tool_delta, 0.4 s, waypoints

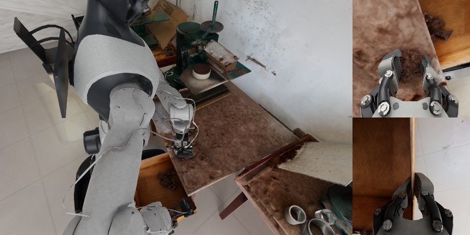R -21 897 128, 22 97 13, 39 4 -92, 5. L 28 802 412, 2 90 -42, -100 2 -1, 34. Camera 822, 0 77 64, 100 0 0

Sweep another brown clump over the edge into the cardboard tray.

R500500500500500500495 L550530521484507531494
